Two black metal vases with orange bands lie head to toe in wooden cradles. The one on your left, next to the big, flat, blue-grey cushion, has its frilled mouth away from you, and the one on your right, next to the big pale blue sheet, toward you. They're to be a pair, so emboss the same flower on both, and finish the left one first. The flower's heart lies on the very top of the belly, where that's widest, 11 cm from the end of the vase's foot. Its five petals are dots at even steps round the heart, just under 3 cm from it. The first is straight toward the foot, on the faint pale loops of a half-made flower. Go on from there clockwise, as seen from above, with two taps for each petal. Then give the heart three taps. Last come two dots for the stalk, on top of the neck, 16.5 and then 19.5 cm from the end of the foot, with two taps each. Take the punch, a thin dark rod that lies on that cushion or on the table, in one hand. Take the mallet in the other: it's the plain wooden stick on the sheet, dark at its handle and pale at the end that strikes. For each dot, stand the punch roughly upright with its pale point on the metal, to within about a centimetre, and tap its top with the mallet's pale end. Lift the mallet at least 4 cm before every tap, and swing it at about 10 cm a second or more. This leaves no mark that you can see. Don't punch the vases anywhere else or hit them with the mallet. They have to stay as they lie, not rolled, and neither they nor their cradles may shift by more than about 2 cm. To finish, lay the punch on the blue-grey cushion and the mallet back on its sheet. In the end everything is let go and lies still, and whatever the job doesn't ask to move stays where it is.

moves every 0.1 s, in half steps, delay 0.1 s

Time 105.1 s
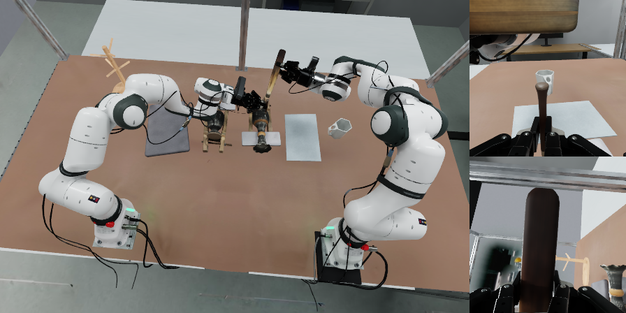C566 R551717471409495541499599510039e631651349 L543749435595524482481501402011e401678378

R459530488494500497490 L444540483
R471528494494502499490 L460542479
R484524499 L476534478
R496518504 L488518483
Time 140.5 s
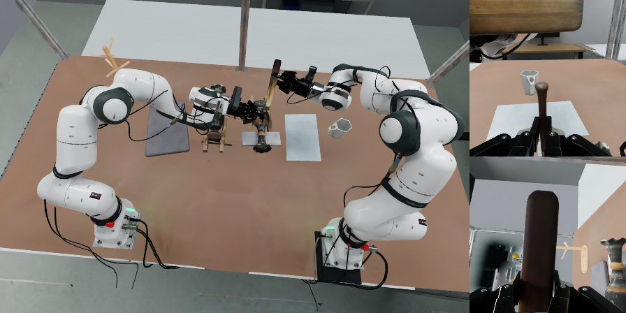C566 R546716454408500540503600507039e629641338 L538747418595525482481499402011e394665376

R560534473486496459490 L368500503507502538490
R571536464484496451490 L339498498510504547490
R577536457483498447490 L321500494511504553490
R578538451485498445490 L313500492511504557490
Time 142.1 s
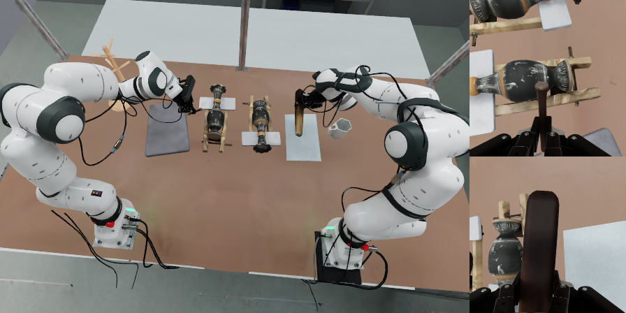C566 R585752437457589518589545491039e624632325 L449753428539592491480499402011e376630343

R564588452497498446490 L350560507515500561490
R559596459499498446490 L356566511517500561490
R551602467500498454490 L369570513519502559490
R544606474501498460490 L381574514517502557490
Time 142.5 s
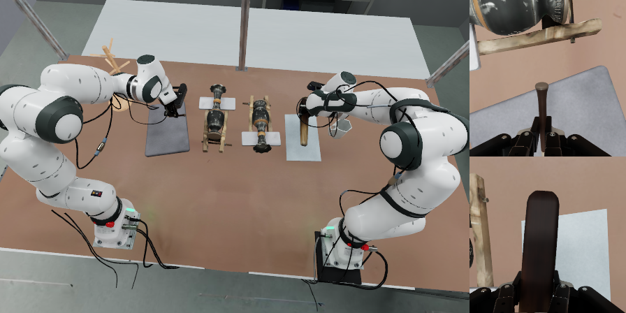C566 R594765430485598515598516492039e622633327 L425762429508600496481497402011e375630342

R532602481502498472490 L409584516516502545490
R525596488502498482490 L431594518513502535490
R517582492503500490490 L461596517510504521490
R514568495 L483592516507504513490
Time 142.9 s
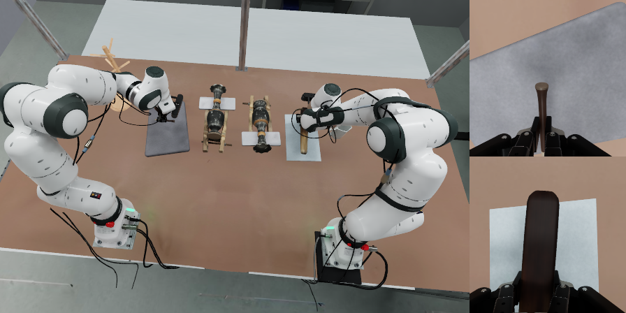C566 R598781428499599515600502493039e618638334 L409774429484599500482498402011e376632347

R512548497 L497574516507504507490
R510532501 L506556518506504505490
R508516503 L510532521508504503490
R508506503 L510516523508506503490
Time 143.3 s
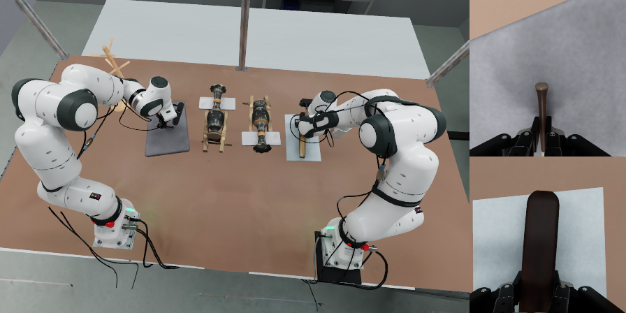C566 R599790427500599515600501493039e616642339 L406786428481598500483497402011e378637354

R508500503 L510506525508506503490
R508498501 L510500523508504503490
R508498501 L510500523508504501490
R508498499 L508502521508504501490
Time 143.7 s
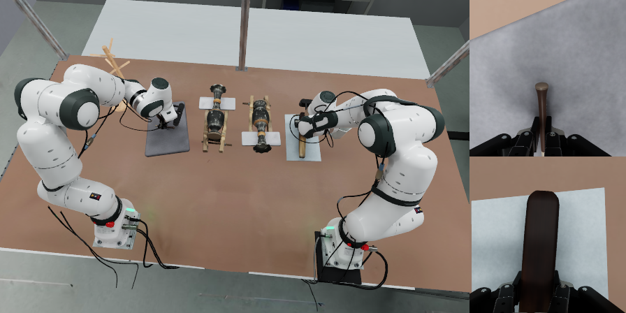C566 R599790427500599515600501493039e616643339 L406787428481598500482497402011e379637355

R506500497 L508502521508504503490
R504500496 L508502517506504503490
R501500494 L507504511
R501500494 L505504506
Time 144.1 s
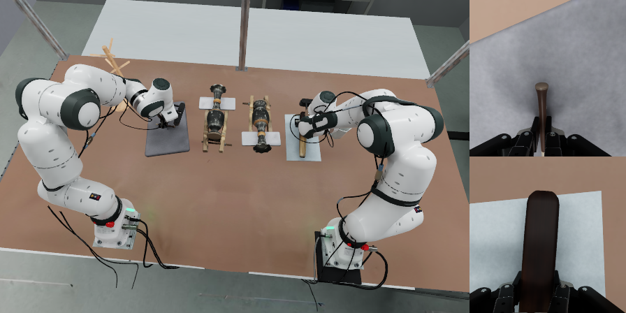C566 R600790428501599516600500493039e615643339 L407787430480598503481500402011e379638355

R501500494 L500502504
R502500496
hold
hold
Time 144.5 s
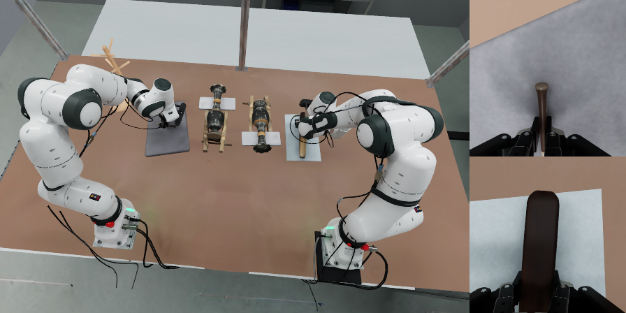C566 R600790428502599516600500493039e615643339 L408787431480598504480500402011e380638356

hold
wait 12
R502496500500500500532 L500498498500500498530
R502496500500500500532 L500498498500500498530
R502496500500500500532 L500498498500500498530
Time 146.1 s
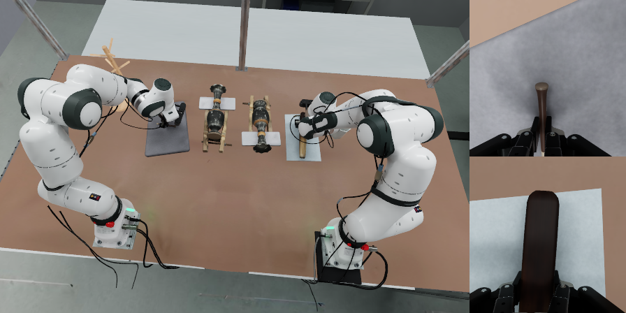C566 R600790428502599516600500493042e615643339 L407787432480598504480500402017e380638356

R502498498500500500526 L500498496498500500518
R502502496498500500513 L500498496498500500505
R503508494 L502500496
R503508492 L500500496
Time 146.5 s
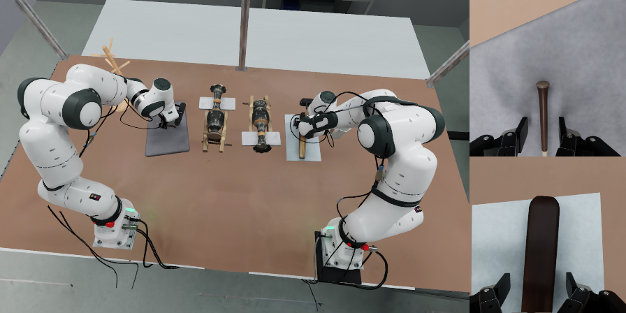C566 R600789428501599517600500493071e615642339 L407787432480598504481501402041e380638356

R501508494 L500500496
R500506496 L498500496
R498504498 L498500496
R496504500
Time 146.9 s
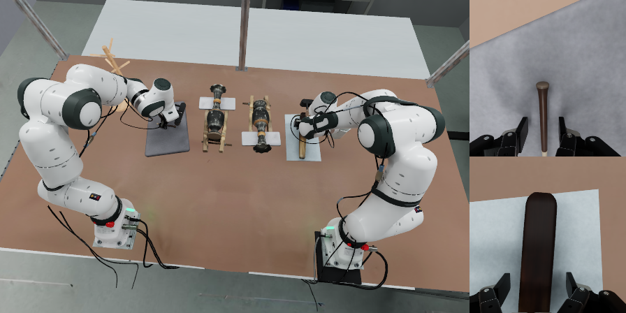C566 R600790427502599516600500492071e615642339 L408787432480598504481500402040e380638356

R496502500
R496492500 L500488498
R498480502 L502476498
R500450504 L502448500
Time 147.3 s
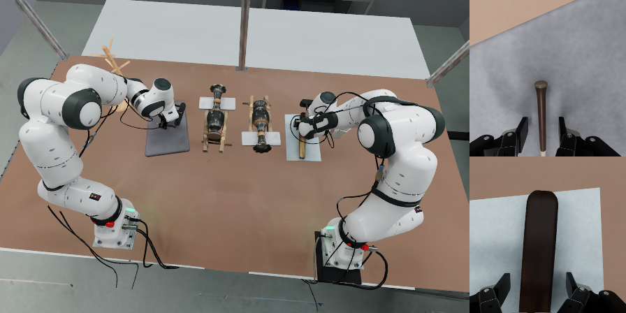C566 R600790427501599516600500493071e615642339 L407787431480598504481500402040e380638356

R500422504 L502420500
R500388504 L500388500
R500366502 L500368500
R500366500 L500368498
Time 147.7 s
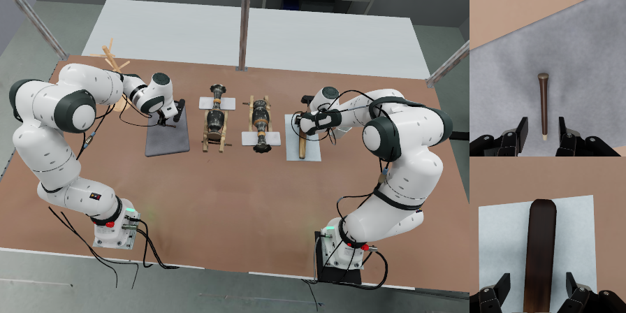C566 R600781428502599515600500492071e617638333 L407778432479598503480499402040e378635350

R500376496 L500378496
R502406496 L502408496
R502434496 L504436496
R500466496 L504468498
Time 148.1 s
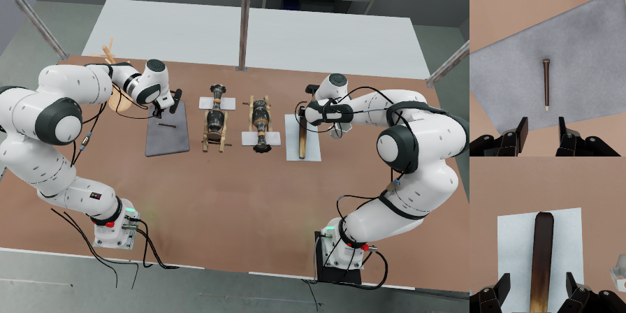C566 R600763428501599516600500492071e619632323 L407760432478598504480500402040e375629340

R500486496 L506488499
R500496498 L506498499
L506500499
L508500499
L508500499
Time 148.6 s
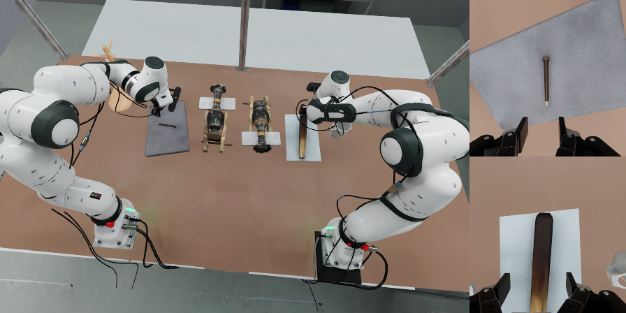C566 R600760428501599516600500492071e620631321 L407757431478598504480500402040e375628337

L506500501
L504498504
L502498504
L502498504
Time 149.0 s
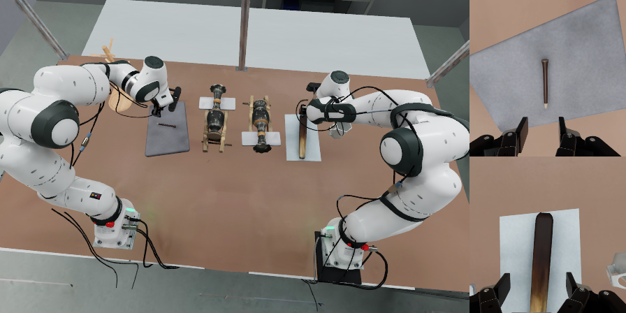C566 R600760428501599516600500492071e620631321 L407757431480598503481499402040e375628337

L502498504
L502498504
hold
hold
hold
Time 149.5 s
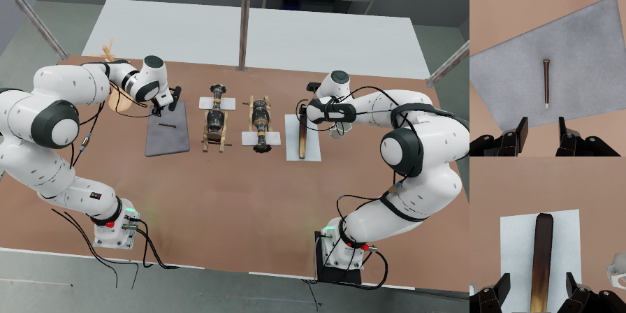C566 R600760428501599516600500492071e620630321 L407757431480598504481500402040e375628337

hold
hold
hold
hold
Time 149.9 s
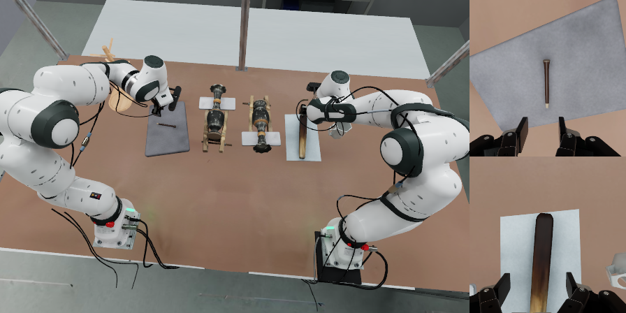C566 R600760428501599516600500493071e620630321 L407757431480598504481500402040e375628337

hold
hold
hold
hold
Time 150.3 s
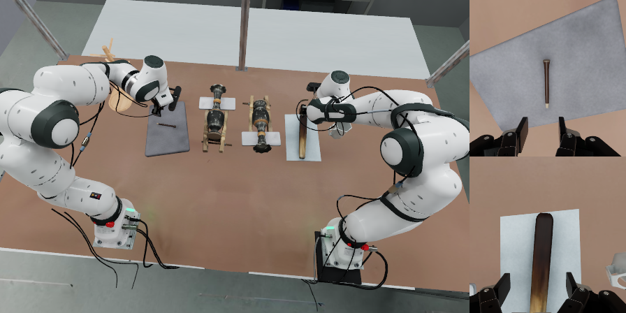C566 R600760428501599516600500493071e620630320 L407757431480598504481500402040e375628337

hold
hold
hold
hold
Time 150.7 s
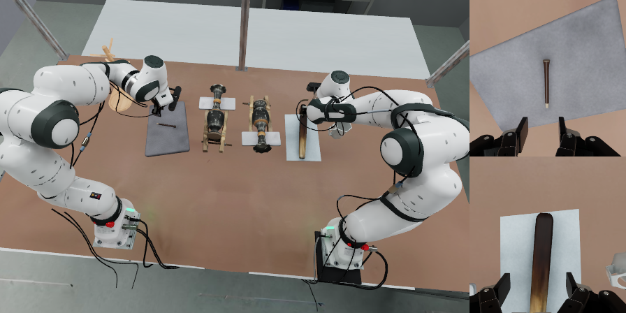C566 R600760428501599516600500493071e620630320 L407757431480598504481500402040e375628337

done
